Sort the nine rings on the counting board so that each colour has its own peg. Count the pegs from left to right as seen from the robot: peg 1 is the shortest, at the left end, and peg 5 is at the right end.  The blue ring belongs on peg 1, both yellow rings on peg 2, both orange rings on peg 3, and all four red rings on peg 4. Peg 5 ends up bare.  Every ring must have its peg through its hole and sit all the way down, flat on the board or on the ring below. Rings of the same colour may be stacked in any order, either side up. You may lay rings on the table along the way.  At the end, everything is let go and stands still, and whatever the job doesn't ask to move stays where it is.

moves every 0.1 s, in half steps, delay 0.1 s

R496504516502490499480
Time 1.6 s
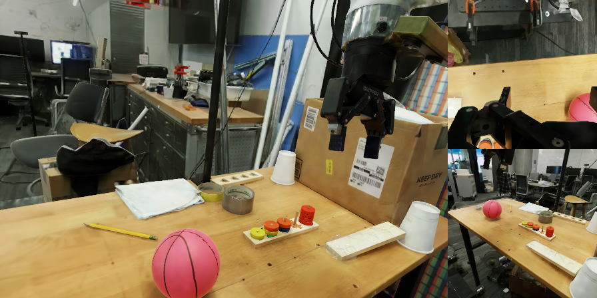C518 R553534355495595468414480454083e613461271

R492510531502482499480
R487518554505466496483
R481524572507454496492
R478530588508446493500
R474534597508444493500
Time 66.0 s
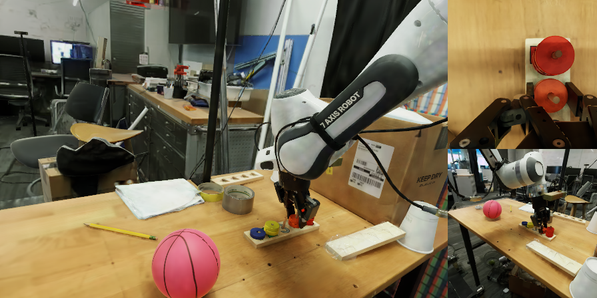C518 R558598414527595516551500414036e588473315

R500468494500500500489
R502452493
R502440491
R504436491
R504434491
R504444491
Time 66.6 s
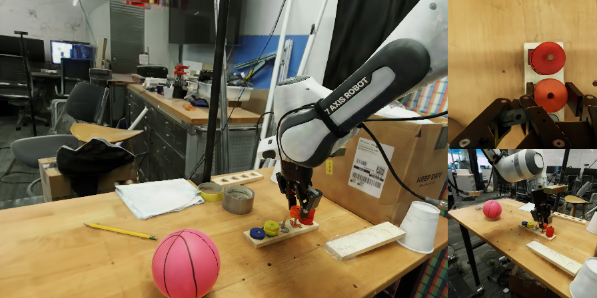C518 R558590414526595517551502414036e590471311

R502452493
R492468494
R482482495
R465496487
R458504483
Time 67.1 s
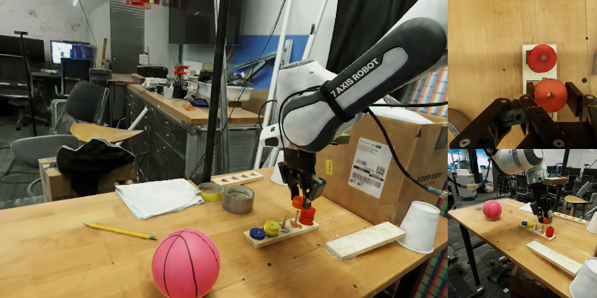C518 R558584413526595517551502414036e591468308

R456506484
R463512488
R472516491
R480520495499506496490
R483522499499506496490
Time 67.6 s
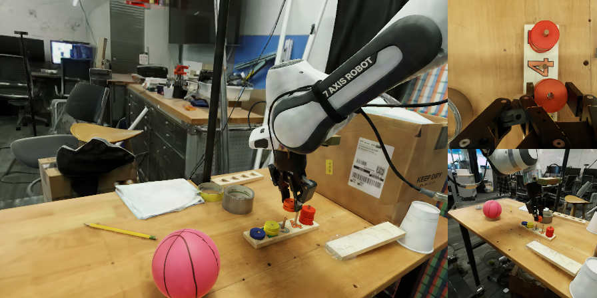C518 R551585410525595517553501415036e590469307

R487520500499506498490
R490520503
R492520507
R492518509
R492518509
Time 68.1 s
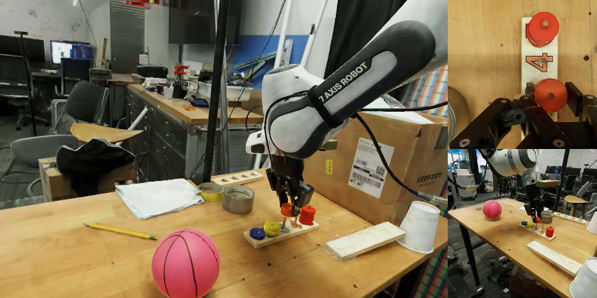C518 R550587408526595516552500415036e589469308

R490516509
R491514511
R491512511
R491510511
R489508512
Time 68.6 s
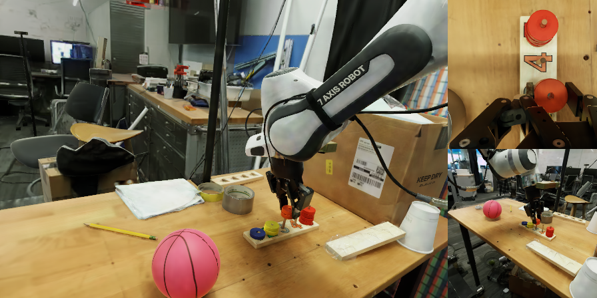C518 R551589408526595515552499415036e588470309

R489508512
R491508511
R495504512
R500502513
R503498512
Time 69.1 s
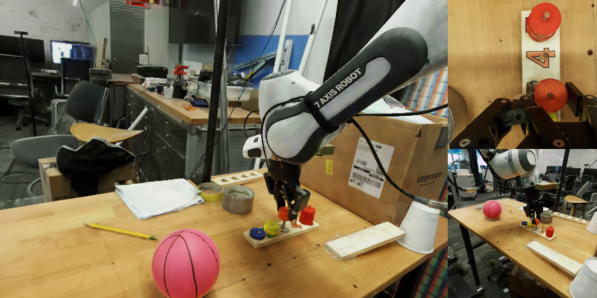C518 R549590408526595515551500414036e588470310

R505496509
R503498503
hold
hold
hold
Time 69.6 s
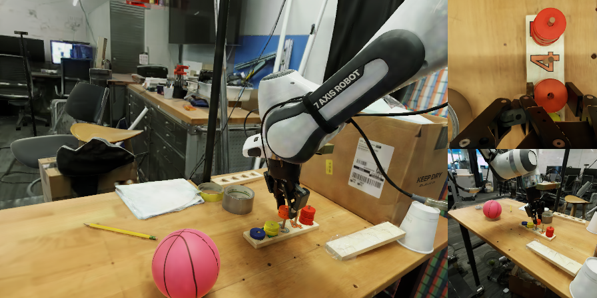C518 R549590410526595516551501414036e588471310

hold
hold
hold
R503500497
R505502494
R505502494
R505504494
R503504495
R503504495
R503504495
R503502495
R503502497
R503502497
R503502497
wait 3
R500500500
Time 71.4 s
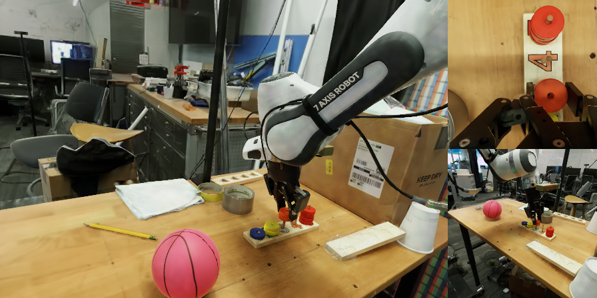C518 R550591409527595516551500414036e588471311

hold
R500502500
hold
R500502500
R501504502
R501508502
R501514502
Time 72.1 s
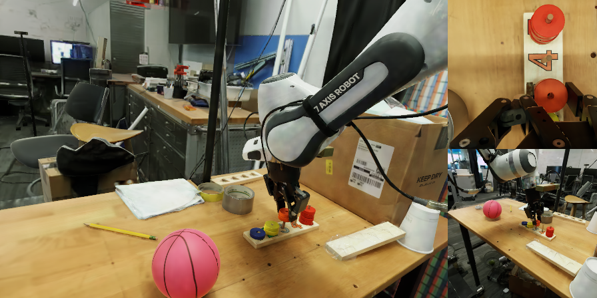C518 R550591409527595516551500414036e588471311

R501514502
R501518502
R499522502
R499520504
R499522504
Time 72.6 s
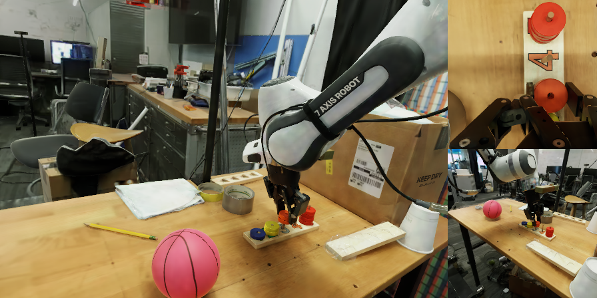C518 R550593409526595516551500414036e587471311

R499524504
R500520506
R500522506
R500522506
R500518506
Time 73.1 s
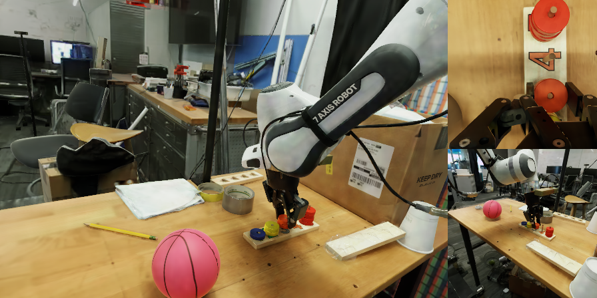C518 R550596408526595516551500414036e587472312

R500514506
R500510506
R500506506
R500504506
R499502504
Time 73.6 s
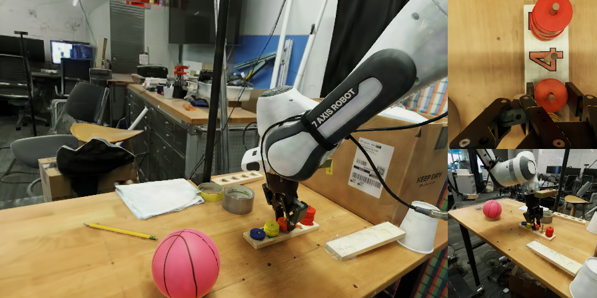C518 R550598409526595516551500414036e586472313

R497502505
R497500505
R497500505
R497498505
R497498505
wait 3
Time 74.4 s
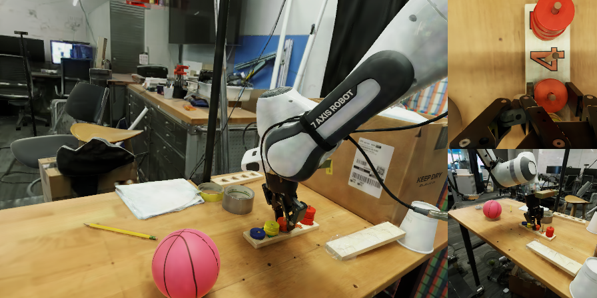C518 R550598409526595516551501414036e586473314

hold
hold
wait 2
R501498496499500498527
R501498498499500498527
R509494502498500499526
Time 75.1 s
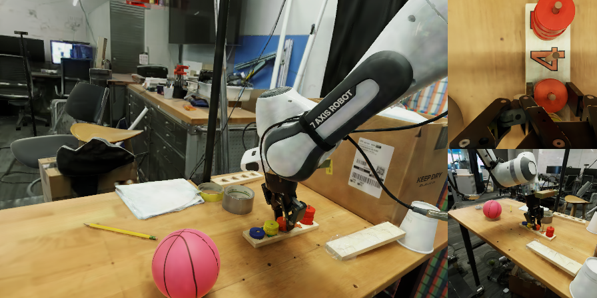C518 R549598410526595516551501414036e586473314

R516490506498500499518
R534488515498500499510
R547486524
R561490530
R564492533
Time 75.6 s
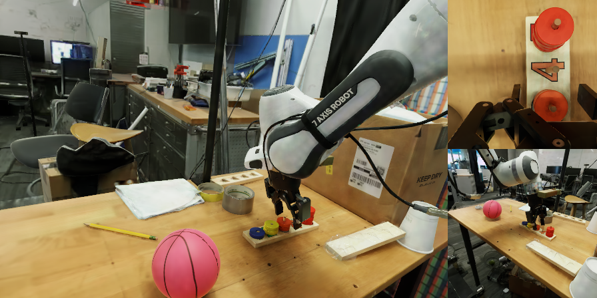C518 R553597412527595516549501413063e586473314

R556496527
R544500523
R533504520
R526508517499494502500
R522510517499494504500
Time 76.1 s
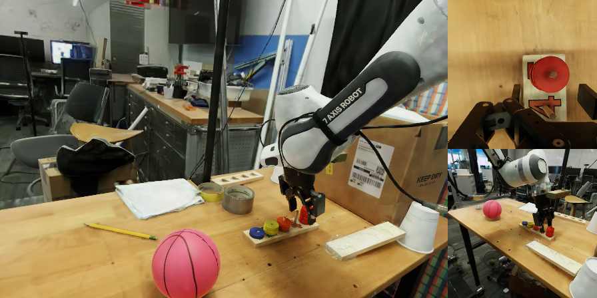C518 R562596417529595515549499413063e588473315

R517510516499494504500
R515510516499494504500
R513508515499494504500
R513508515499494504500
R508510512499494504500
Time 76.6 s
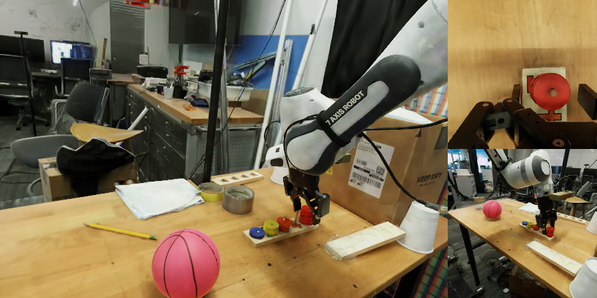C518 R566597419529595515549499413063e589473316

R505512509499494504500
R500510508499494504500
R500508506499494504500
R500506506499494504500
R500504506499496504500
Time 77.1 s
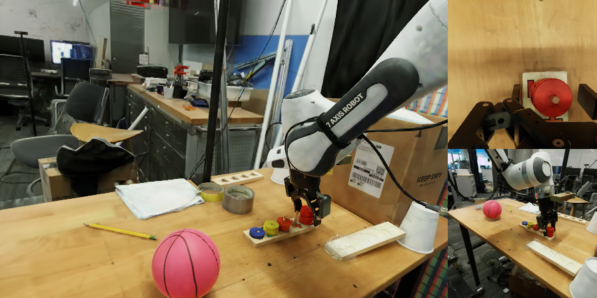C518 R567598419529595515549499413063e589474317

R500504506501496504500
R500504506
hold
hold
R496500495
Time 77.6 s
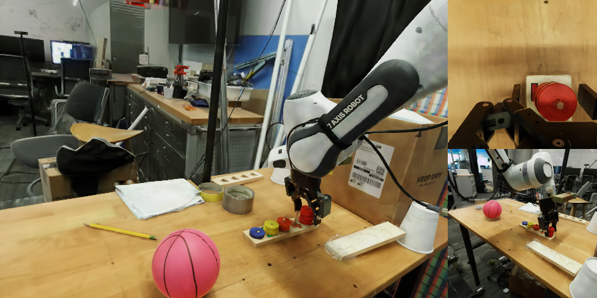C518 R567598421528595516550500414063e589474318

R496500495
R496500495
R496500495
R498500494
R499500496
